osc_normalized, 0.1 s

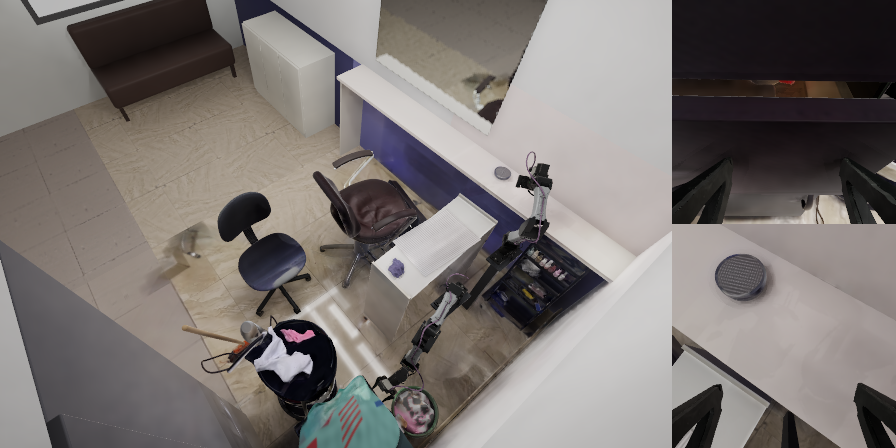R 158 -459 593, 37 -53 -76, -82 -57 -1, 89. L -114 826 100, 5 93 -36, 100 -5 0, 71. Camera -263 1209 2139, 45 -35 -82, -61 -79 0

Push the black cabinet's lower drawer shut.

[0.000, 0.000, 0.000, 0.000, 0.000, 0.000, -1.00, 0.000, 0.021, -0.003, 0.000, 0.000, 0.000, -0.56]
